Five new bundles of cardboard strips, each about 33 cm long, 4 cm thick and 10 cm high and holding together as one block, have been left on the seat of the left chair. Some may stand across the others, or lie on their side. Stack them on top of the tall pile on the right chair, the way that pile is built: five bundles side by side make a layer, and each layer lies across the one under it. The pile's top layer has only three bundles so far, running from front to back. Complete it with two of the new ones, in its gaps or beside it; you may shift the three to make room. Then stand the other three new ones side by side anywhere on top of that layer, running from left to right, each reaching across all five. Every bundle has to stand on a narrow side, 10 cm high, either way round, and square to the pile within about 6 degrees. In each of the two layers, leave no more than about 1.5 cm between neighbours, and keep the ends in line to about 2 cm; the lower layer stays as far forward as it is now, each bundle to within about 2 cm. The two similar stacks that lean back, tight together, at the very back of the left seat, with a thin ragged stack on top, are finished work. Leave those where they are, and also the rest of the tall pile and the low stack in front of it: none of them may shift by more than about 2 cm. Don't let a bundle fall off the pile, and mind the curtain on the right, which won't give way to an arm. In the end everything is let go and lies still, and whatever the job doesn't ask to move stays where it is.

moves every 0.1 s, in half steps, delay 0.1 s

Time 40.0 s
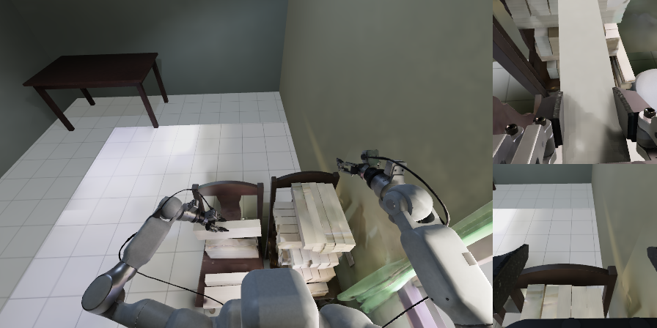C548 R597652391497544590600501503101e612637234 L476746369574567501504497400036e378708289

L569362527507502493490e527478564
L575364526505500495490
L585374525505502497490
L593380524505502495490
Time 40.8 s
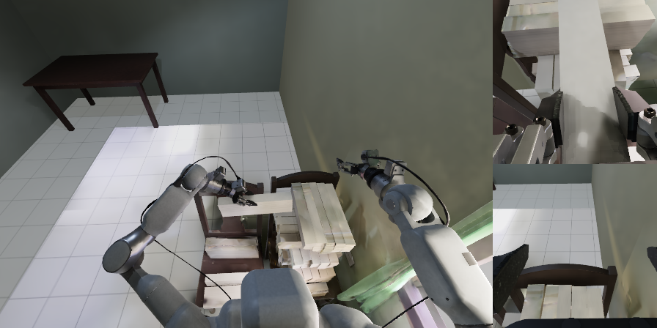C548 R597652391497544590600501503101e612637234 L512706379577564502503499400036e395688314

L626458517503500504490
L628468517503502504490
L631476514
L634476515502500502490
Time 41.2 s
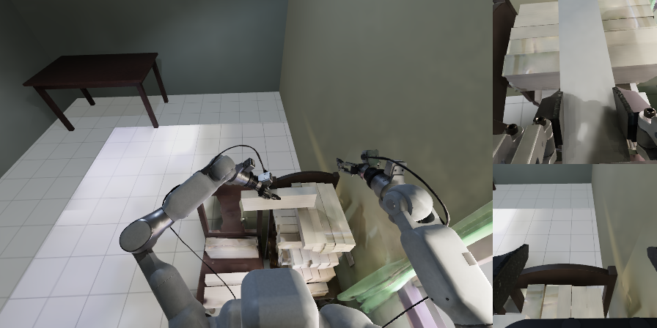C548 R597652391497544590600501503101e612637234 L537701382574567502503499400036e412671324

L631482514e608444531
L630484514504500501490
L617496513
L608504510
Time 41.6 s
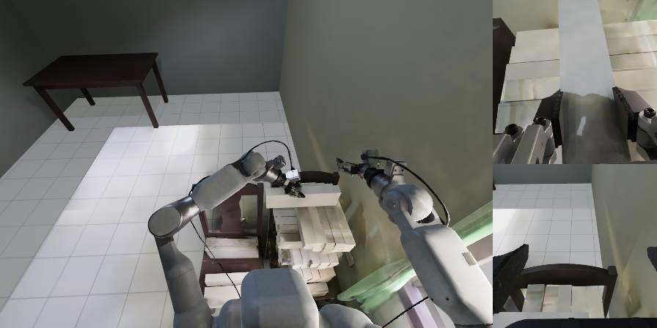C548 R597652391497544590600501503101e612637234 L564702384572569502503500400036e433663331

L583508505e570488512
L562504502e553480501
L528494507
L510484508
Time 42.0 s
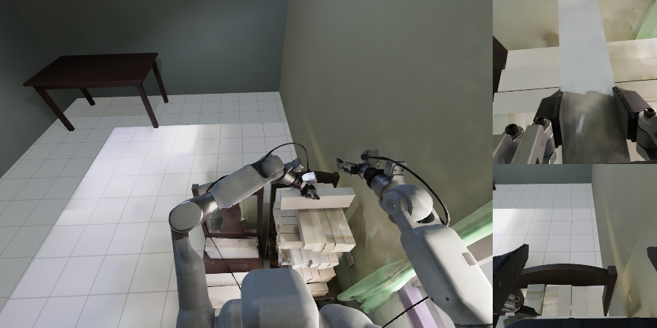C548 R597652391497544590600501503101e612637234 L578707384572569502503499400036e446661335

L503476505
L504476501
L506478499
L506478499
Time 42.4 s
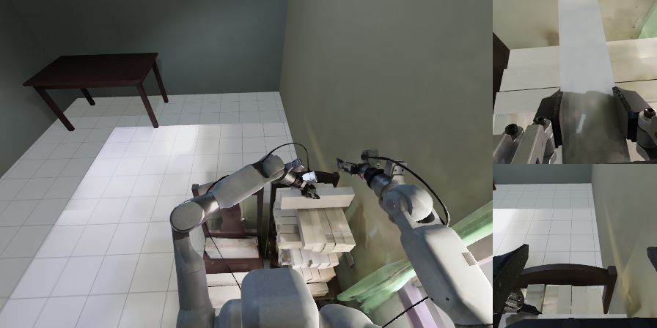C548 R597652391497544590600501503101e612637234 L579707385572569502503500400036e446661335

L504482501
L502488502
L500492502
L500496500
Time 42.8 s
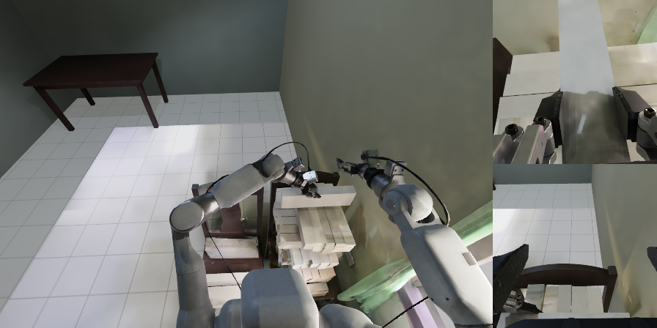C548 R597652391497544590600501503101e612637234 L579705385573568503503501400036e446661334

hold
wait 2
L500518500
L500536500
L500534498498500502514e505488495
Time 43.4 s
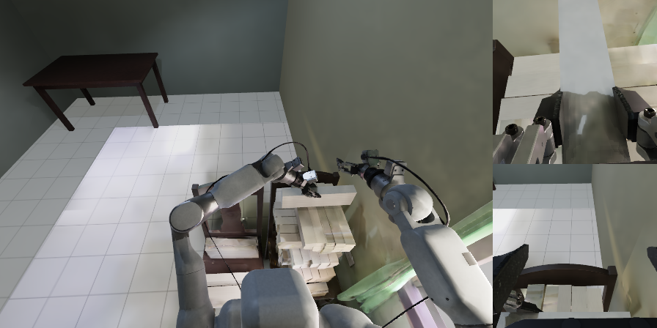C548 R597652391497544590600501503101e612637234 L579705385574567503503501400036e446660334

L499520496498500502513e511472485
L498506500501500504512
L492522502499500506500
L487504498497500507500
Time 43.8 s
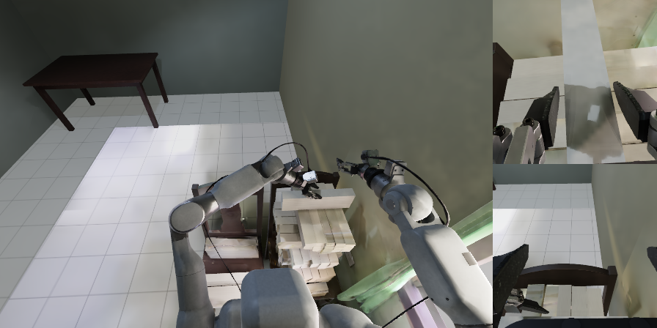C548 R597652391497544590600501503101e612637234 L580705385575566503503501400048e447657332

L481482498499500506500e508466478
L452460483e474452461
L420462469
L394482452498498502510
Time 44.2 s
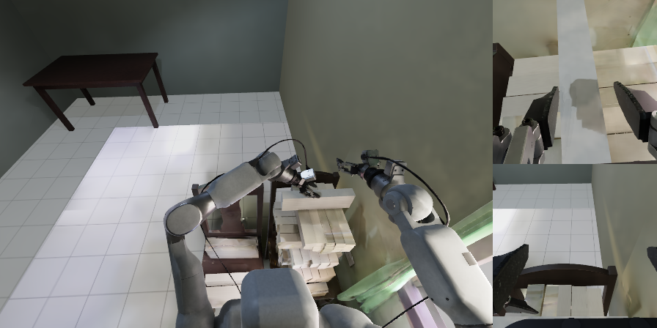C548 R597652391497544590600501503101e612637234 L574698383574567503502501400048e443652327

L385500436496500503510
L379518429497502505513e394486430
L382522430499502504508e400490422
L382538434499500504510
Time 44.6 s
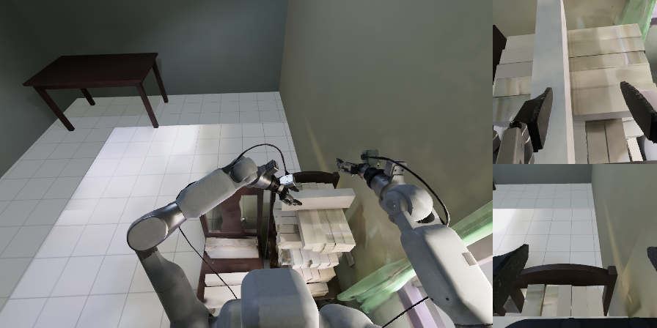C548 R597652391497544590600501503101e612637234 L551695371574567503502501400061e421649315

L383552436499500504506
L392576441496502503507
L401590447496502503505
L415614456495502503505e433548454
